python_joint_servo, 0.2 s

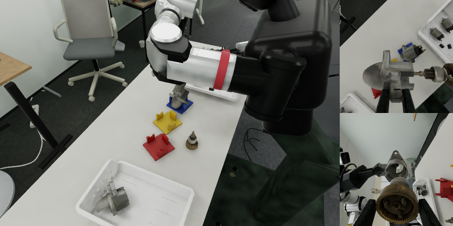R joints 12 -45 7 -117 28 -30 59, 304 -167 319, 68 73 -1, -1 0 -100, 62. L joints -109 39 -65 -90 83 83 55, 410 -42 412, 22 -20 -95, -68 -74 0, 17. Camera 41 691 913, 31 -61 -73, -89 -45 0
right.servo_j([0.207, -0.785, 0.117, -2.043, 0.481, -0.532, 1.032])
right.gripper.move(0.062)
left.servo_j([-1.900, 0.676, -1.129, -1.563, 1.442, 1.443, 0.956])
left.gripper.move(0.017)

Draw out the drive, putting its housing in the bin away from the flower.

right.servo_j([0.216, -0.782, 0.110, -2.046, 0.477, -0.541, 1.029])
right.gripper.move(0.021)
left.gripper.move(0.001)
